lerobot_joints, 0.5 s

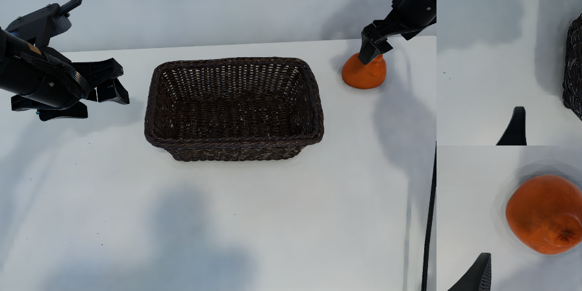R joints -1 128 -113 4 69 -33, 498 -298 111, 18 6 -98, 51 -86 4, 100. L joints -12 89 -61 -14 43 -11, 347 196 153, 35 -26 -90, 9 -95 31, 70. Camera 57 9 506, 51 2 -86, -1 -100 -3
{"right_j1.pos": -1.1, "right_j2.pos": 127.6, "right_j3.pos": -112.9, "right_j4.pos": 4.3, "right_j5.pos": 68.7, "right_j6.pos": -33.4, "right_grip.pos": 100, "left_j1.pos": -12.4, "left_j2.pos": 88.7, "left_j3.pos": -60.7, "left_j4.pos": -14.1, "left_j5.pos": 43.5, "left_j6.pos": -11.0, "left_grip.pos": 70}

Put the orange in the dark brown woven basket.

{"right_j1.pos": -1.4, "right_j2.pos": 139.0, "right_j3.pos": -122.5, "right_j4.pos": 4.2, "right_j5.pos": 70.9, "right_j6.pos": -33.8, "right_grip.pos": 100, "left_j1.pos": -12.4, "left_j2.pos": 88.7, "left_j3.pos": -60.7, "left_j4.pos": -14.1, "left_j5.pos": 43.5, "left_j6.pos": -11.0, "left_grip.pos": 71}
